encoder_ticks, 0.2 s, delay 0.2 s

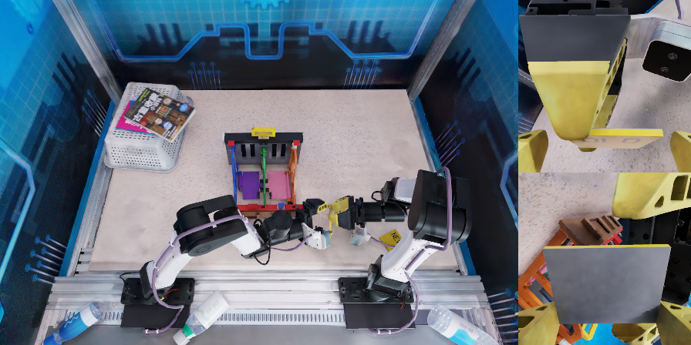R joints -16 100 37 -56 -72 102, 208 -197 93, 11 96 -26, -71 26 65, 61. L joints -67 125 47 70 4 47, 186 -179 85, 31 -94 -16, -70 -11 -71, 80. Camera -151 12 970, 49 1 -87, 0 -100 -1
1871,3187,2470,1415,1225,3212,61,1284,3472,2583,2839,2090,2583,80

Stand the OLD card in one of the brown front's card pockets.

1870,3187,2470,1415,1225,3212,50,1284,3477,2584,2845,2088,2588,66
